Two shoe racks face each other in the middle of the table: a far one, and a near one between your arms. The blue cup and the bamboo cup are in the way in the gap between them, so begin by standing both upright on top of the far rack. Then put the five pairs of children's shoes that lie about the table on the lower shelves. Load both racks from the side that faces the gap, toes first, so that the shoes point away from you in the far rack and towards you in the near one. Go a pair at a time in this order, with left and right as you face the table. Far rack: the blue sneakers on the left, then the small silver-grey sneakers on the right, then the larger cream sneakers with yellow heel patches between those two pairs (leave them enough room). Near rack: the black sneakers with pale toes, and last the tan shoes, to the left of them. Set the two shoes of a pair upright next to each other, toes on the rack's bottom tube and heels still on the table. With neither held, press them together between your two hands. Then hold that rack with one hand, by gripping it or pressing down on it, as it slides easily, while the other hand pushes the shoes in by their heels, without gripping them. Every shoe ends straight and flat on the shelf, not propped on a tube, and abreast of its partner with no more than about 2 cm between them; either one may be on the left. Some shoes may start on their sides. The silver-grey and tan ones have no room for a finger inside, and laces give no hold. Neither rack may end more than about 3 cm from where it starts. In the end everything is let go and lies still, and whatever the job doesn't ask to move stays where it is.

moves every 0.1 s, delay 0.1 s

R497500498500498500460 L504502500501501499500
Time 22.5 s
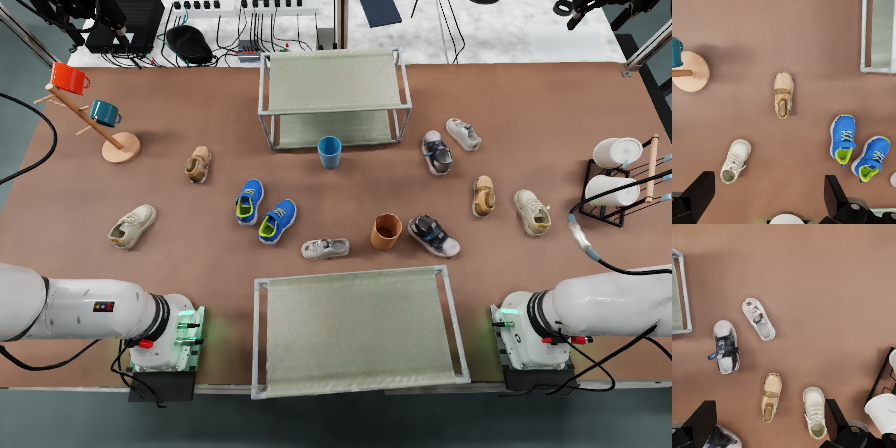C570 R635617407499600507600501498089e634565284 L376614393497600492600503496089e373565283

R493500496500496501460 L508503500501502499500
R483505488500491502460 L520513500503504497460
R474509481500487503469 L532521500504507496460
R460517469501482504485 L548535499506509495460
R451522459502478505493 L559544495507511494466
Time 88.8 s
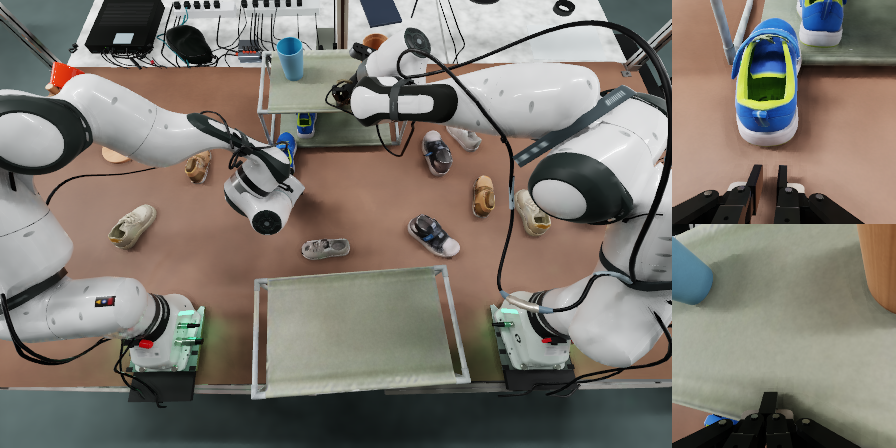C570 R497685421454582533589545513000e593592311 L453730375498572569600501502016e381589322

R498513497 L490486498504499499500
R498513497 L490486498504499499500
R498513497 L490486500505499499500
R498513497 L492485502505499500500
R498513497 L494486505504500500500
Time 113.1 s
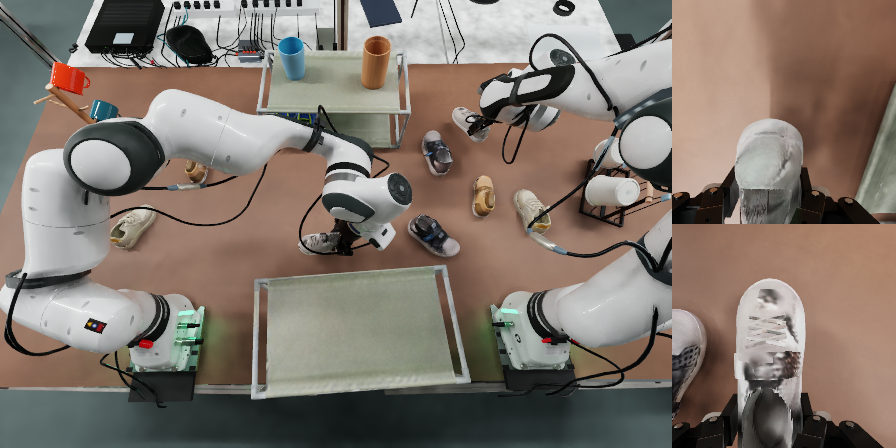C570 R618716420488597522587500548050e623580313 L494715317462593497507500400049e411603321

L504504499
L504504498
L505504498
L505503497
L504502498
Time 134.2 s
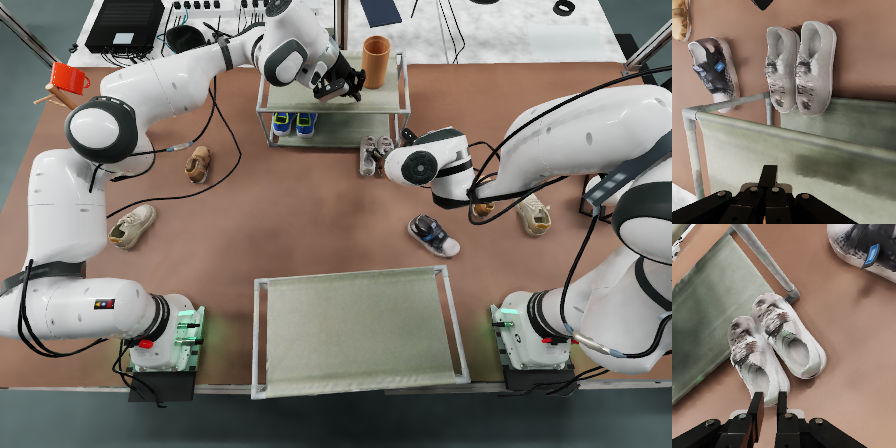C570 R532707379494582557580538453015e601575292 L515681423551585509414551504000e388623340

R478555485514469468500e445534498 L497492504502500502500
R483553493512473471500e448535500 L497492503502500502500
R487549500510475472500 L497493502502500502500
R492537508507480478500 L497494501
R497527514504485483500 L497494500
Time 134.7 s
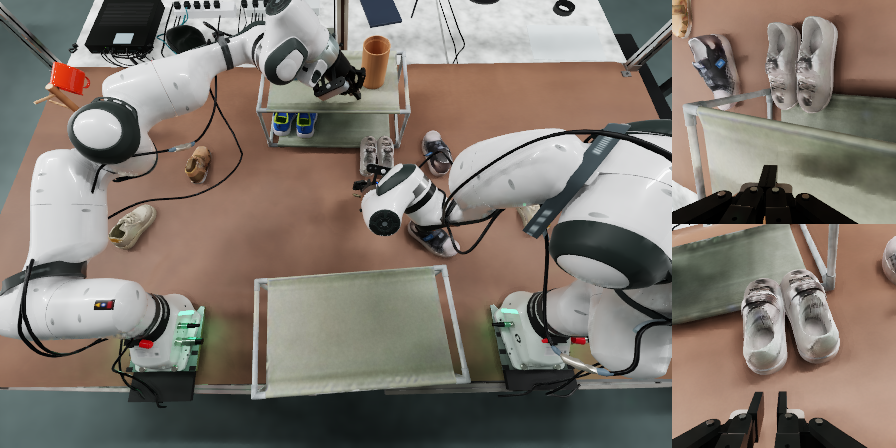C570 R525722372502572570598511486015e586583289 L515681424551585510414551504000e388624340

R501518514502489489500 L497496500
R503511511501492493500 L497497500
R503509506500494495500 L497500500
R504509503499495496500 L498501500
R504510502499495496500 L499502499
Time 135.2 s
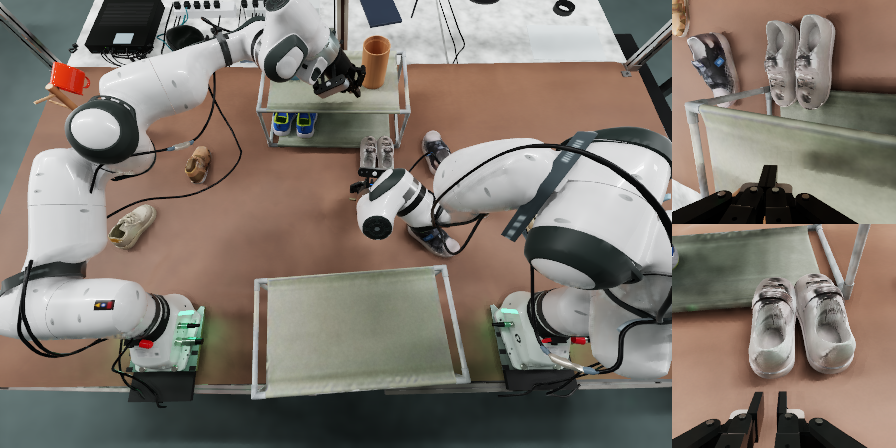C570 R523725375503569573600503493015e581588290 L514679425550586511413550505000e389622339

R504510501499495496500 L500502498
R504510501498496497500 L501502498
R503509500498498498500 L501501498
R501506500 L501501498
R500503500
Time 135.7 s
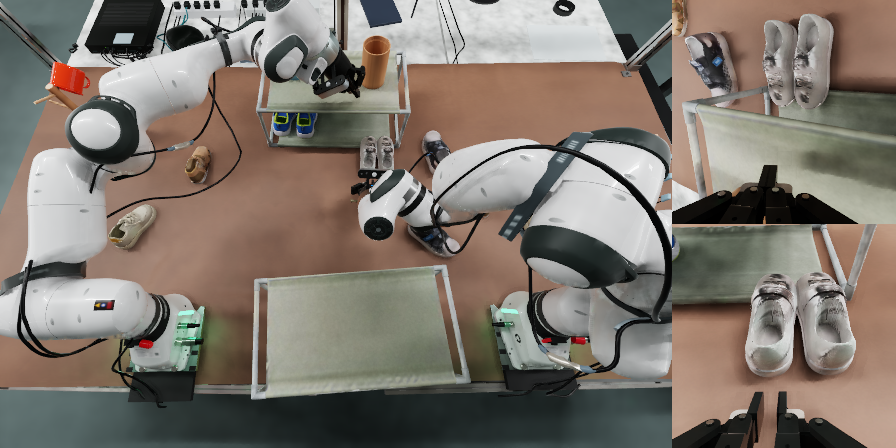C570 R525727375503569572600499497015e581589291 L514679425550586511413549505000e389622339

hold
R498499500
R498499500
hold
hold
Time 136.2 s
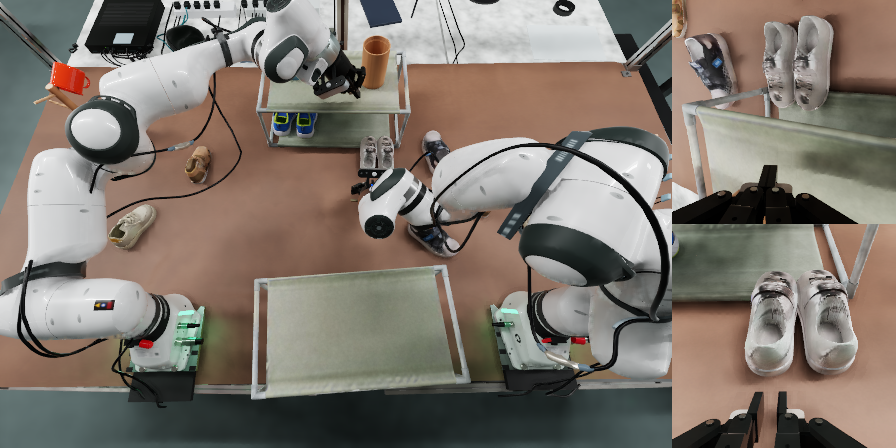C570 R524728376502570572600499498015e581589291 L514680424550586511413549506000e389622339

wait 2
L500503500
L500507500
L500512501
L500516501
L500515501
L501514501
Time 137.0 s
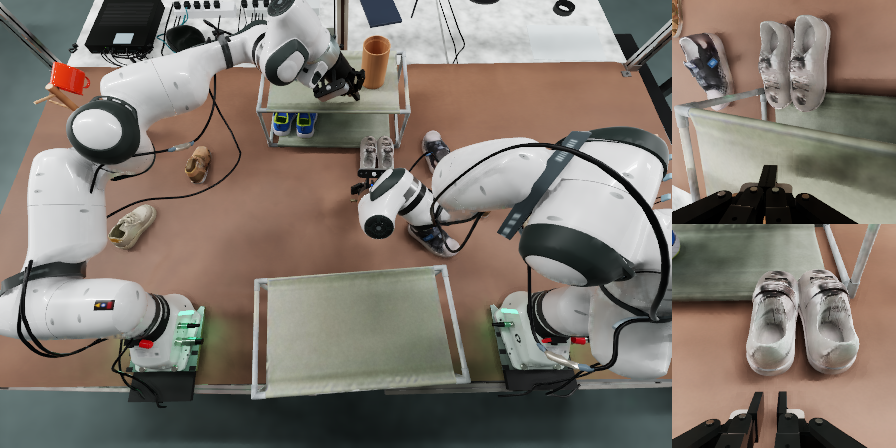C570 R524728376502570572600499498015e581589291 L514682424549587511413549505000e389622339

R501501503 L502512501
R500503505 L502511502
R499506510 L502510501
R498509514 L502509501
R497509517 L502509500
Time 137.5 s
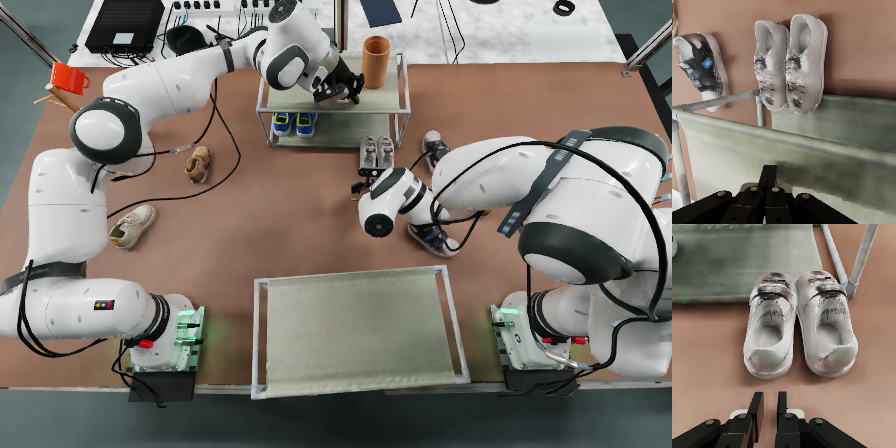C570 R525728377503570572600500497015e581589292 L514685424549586511413549505000e388623340

R497509518 L502510499
R497505519 L502510499
R497502520501498500500 L501510499
R497499520 L501510500
R498497520 L501510500
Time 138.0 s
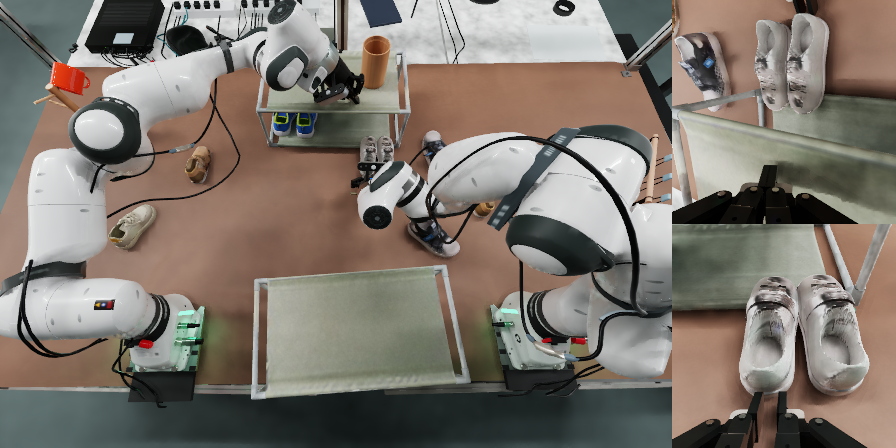C570 R524730383503570572600499497015e579592295 L514685424550586511413550505000e388623340

R499497521502499500500 L501510499
R500497522 L501510499
R501497522 L501510499
R501498521 L501510499
R500498516 L501510499
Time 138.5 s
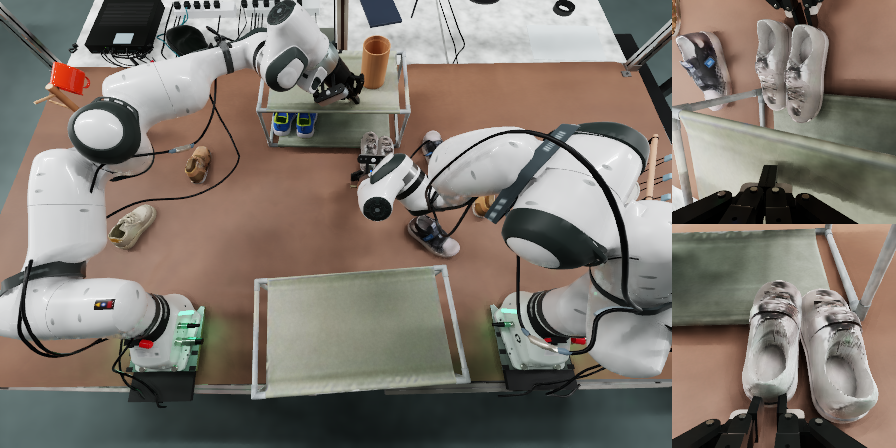C570 R524729389502569572600500497015e580593297 L514685424550586511414550505000e388624340

R500499511 L501510499
R500499508 L501510499
R499500506 L501510499
R500500505 L501510499
R500500505 L501510499
R500500505 L501510499
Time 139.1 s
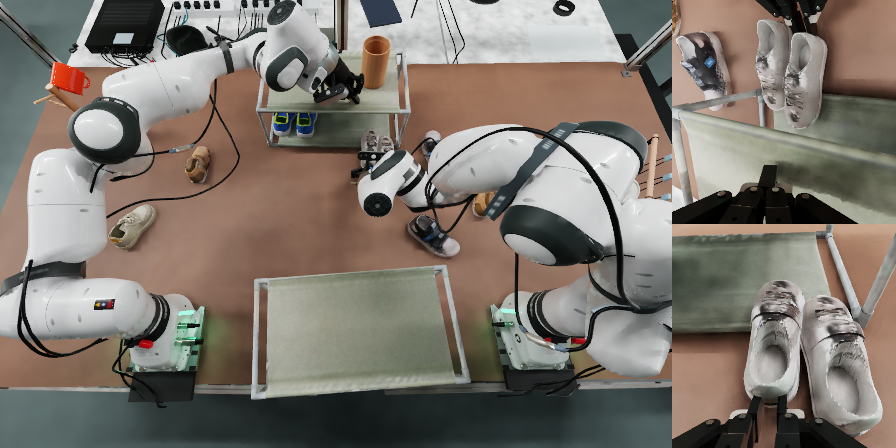C570 R524728391502569572600500497015e579594298 L514685424550586511414550505000e388624340

R500500503 L501510499
R499500502 L501510499
L501510499
R498499499 L501510499
R499499498 L501510499
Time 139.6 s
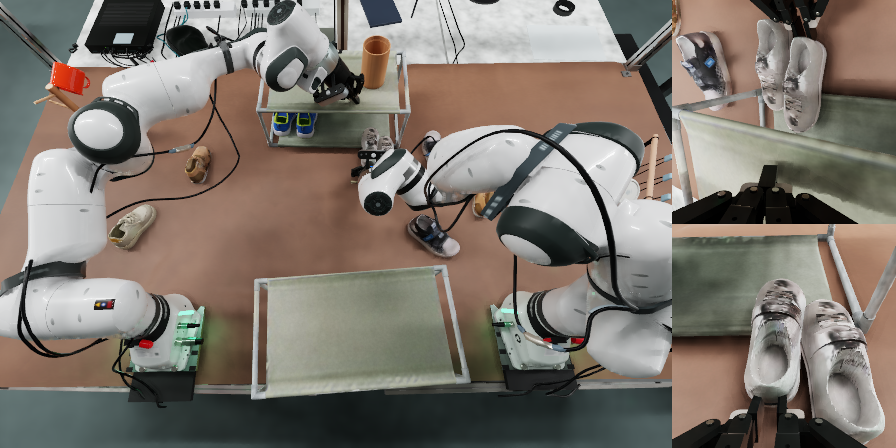C570 R525729393502568573600499498015e579595298 L514685424550586511414550505000e388624340

L501510499
L501510499
L501510499
L501510499
R503499501501500501500 L501510499
R505499503 L501510499
R506495507 L501510499
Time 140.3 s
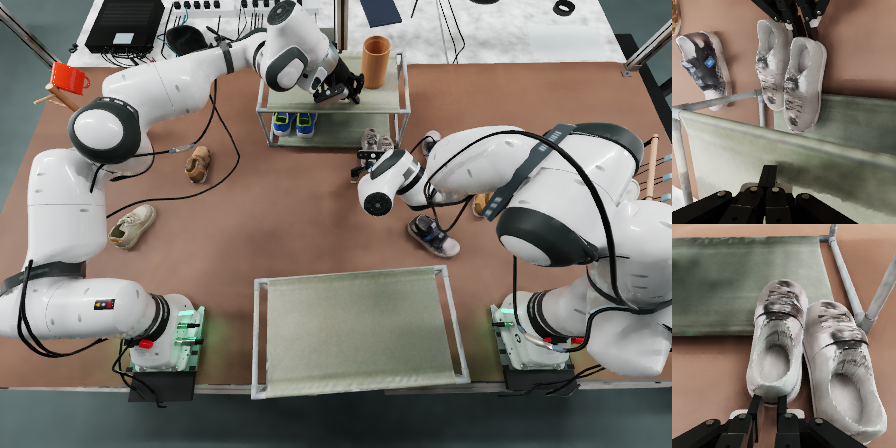C570 R524728393502568573600499499015e579595298 L514685424550586511414550505000e388624340

R507492511 L501510499
R507490514501501501500 L501510499
R507488516 L501510499
R506491518 L501510499
R507495520501500500500 L501510499
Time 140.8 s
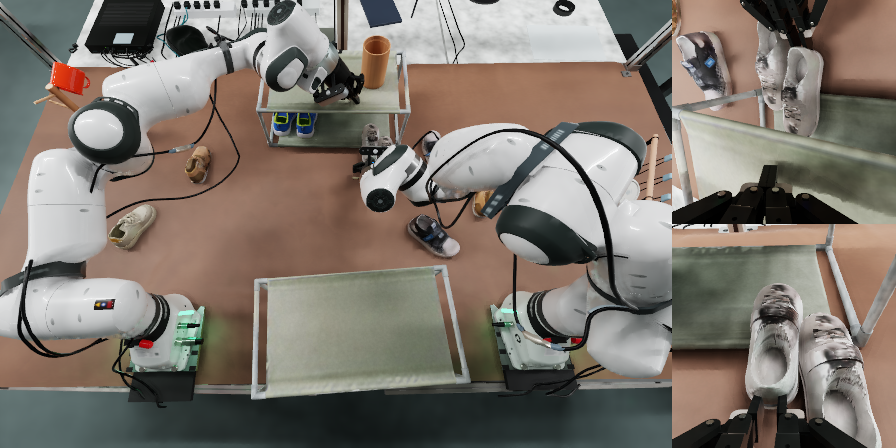C570 R526726397502567574600500498015e579595299 L514685424550586511414550505000e388624340

R506498521 L501510499
R506502523 L500510499
R504505522501500499500 L500510499
R503507521 L500510499
R502507515 L500510499
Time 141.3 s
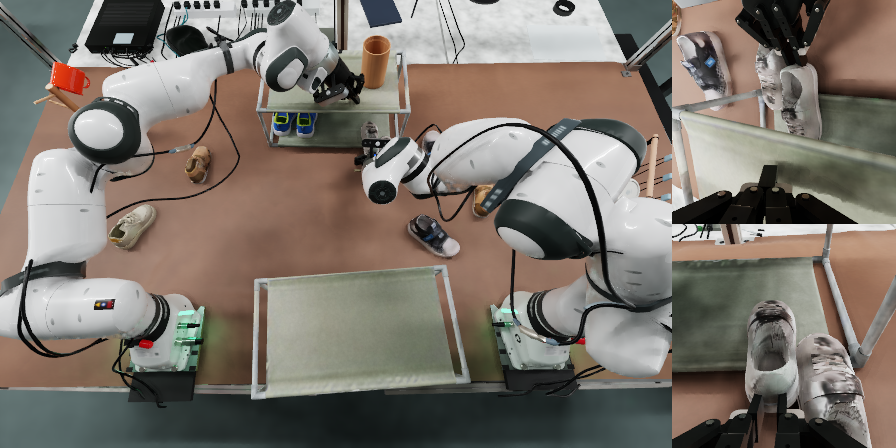C570 R528725403502565576600500497015e580596300 L514685424551586511414550505000e388624340

R500506509 L500510499
R499504505 L500510499
R500502503 L500510499
R500502503 L500510499
R501502503 L500510499
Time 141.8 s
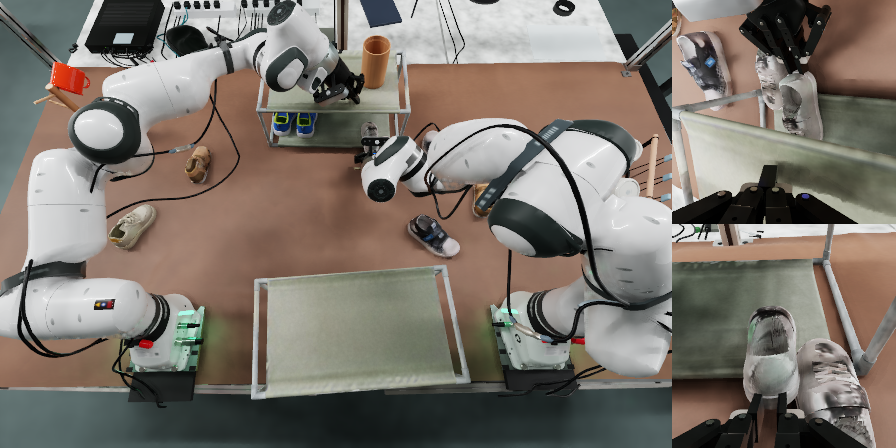C570 R527726405502565576600500497015e579598302 L514685424551586511414550505000e388624340

R501502502 L500510499
R501502501 L500510499
L500510499
L500510499
L500510499
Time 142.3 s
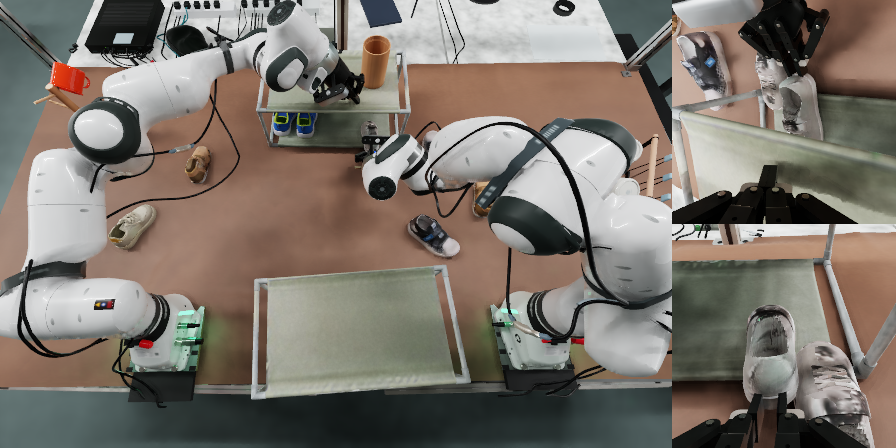C570 R528726406502565576600499498015e579598302 L514685424551586511414550505000e388624340

L500510499
L500510499
L500510499
L500510499
R501500502500500498500 L500510499
R501501506500500496500 L500510499
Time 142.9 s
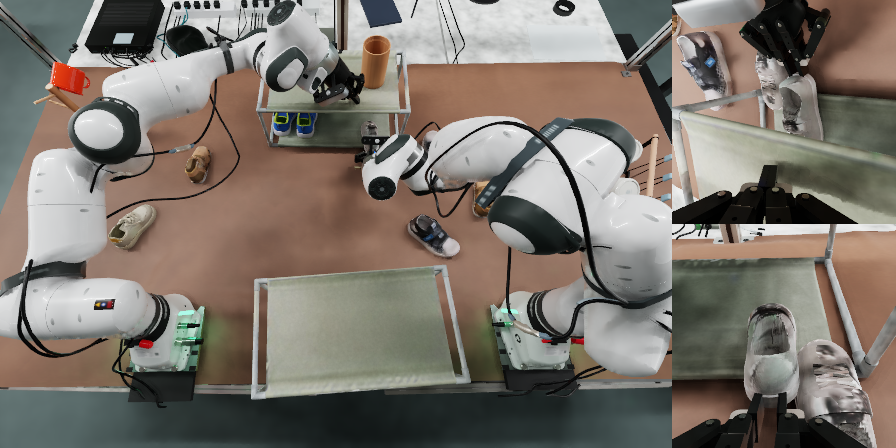C570 R528727406502565576600499498015e579598303 L514685424551586511414550505000e388624340

R501500512501500494500 L500510499
R501499517501501492500 L500510499
R500499520501502491500 L500510499
R499498521501502491500 L500510499
R498498521501502491500 L500510499
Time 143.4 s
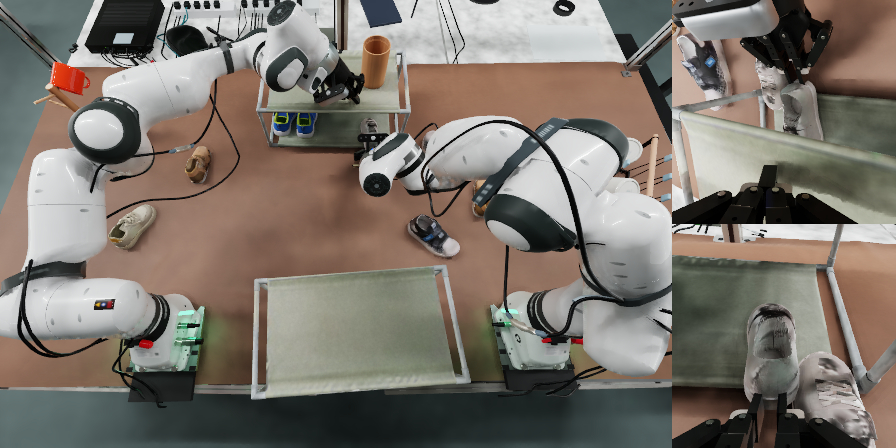C570 R528727410506565576600490500015e579600304 L514685424551586511414550505000e388624340

R498498521502502491500 L500510499
R497497520502501492500 L500510499
R496498520501501494500 L500510499
R496498520501502496500 L500510499
R496499520 L500510499
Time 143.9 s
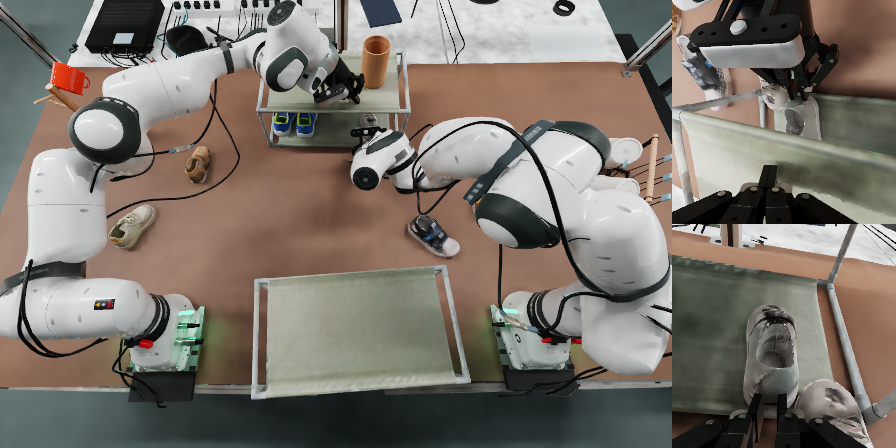C570 R527726417512562577598480500015e577604307 L514685424551586511414550505000e388624340

R496499518 L500510499
R496498517 L500510499
R497498512 L500510499
R498498507 L500510499
R498498503 L500510499
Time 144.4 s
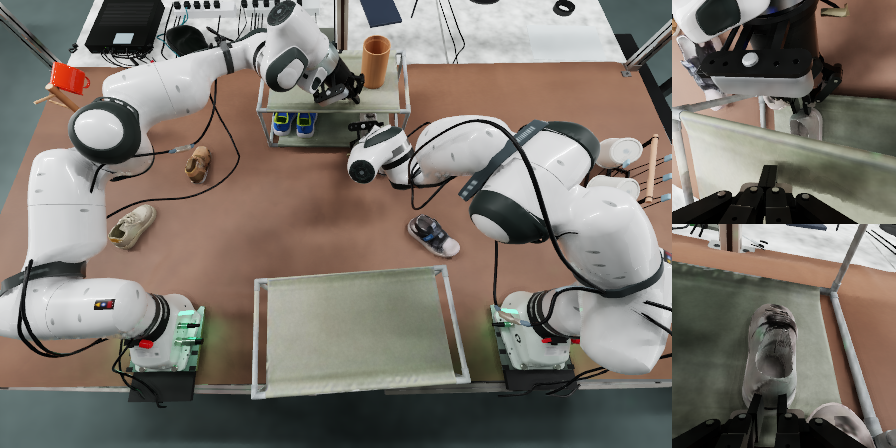C570 R526726423513561578598479500015e577608310 L514685424551586511414550505000e388624340

R499498501 L500510499
R499495496 L500510499
R499492492 L500510499
R499490482 L500510499
R499488472 L500510499
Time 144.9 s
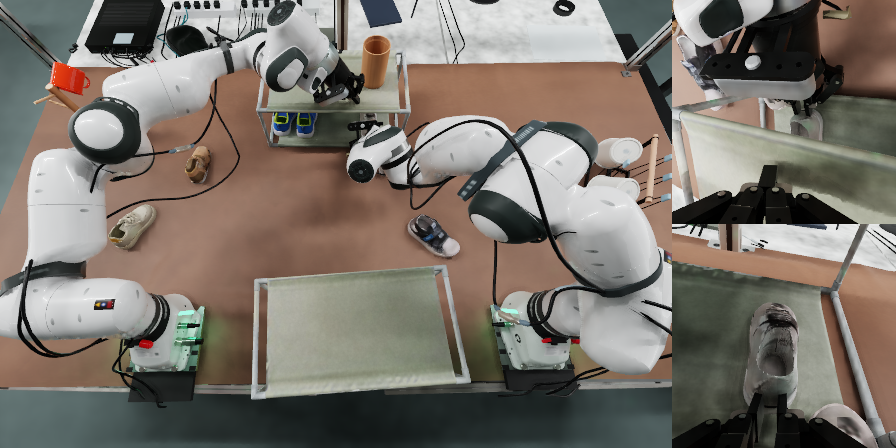C570 R525727422514562577598479499015e576607309 L514685424551586511414550505000e388624340

R501487455 L500510499
R504487440 L500510499
R507486426 L500510499
R509486418 L500510499
R511484418 L500510499
